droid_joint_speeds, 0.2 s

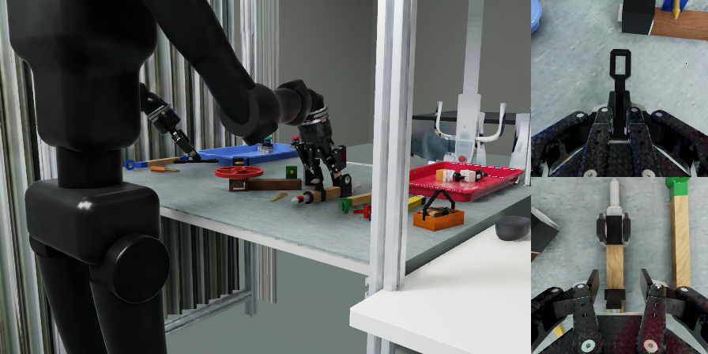R joints -26 -13 24 -78 65 26 75, 470 -223 49, 35 -3 -94, -9 -100 0, 51. L joints -28 36 -36 -68 -48 -27 -37, 466 270 56, 48 -39 -79, -63 -78 0, 11. Camera -503 -952 289, 71 68 -19, 69 -72 -1

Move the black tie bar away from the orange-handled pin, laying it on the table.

[0.00, 0.00, 0.00, 0.00, 0.00, 0.00, 0.00, 0.43, 0.01, 0.00, 0.00, -0.01, 0.00, 0.00, 0.00, 1.00]
